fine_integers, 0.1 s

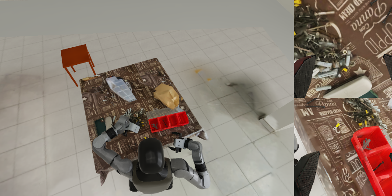R 173 -136 156, 42 76 -50, 89 -24 38, 82. L 267 136 125, 2 -7 -100, -91 41 -5, 80. Camera -95 29 1126, 53 -3 -85, -6 -100 0
17298,-13648,15567,-17994,-17184,-13662,8220,26745,13629,12535,16901,-26201,1145,8025

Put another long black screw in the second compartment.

17425,-9902,15098,-15540,-20389,-12149,8220,24038,19850,12780,18077,-24513,1562,8213
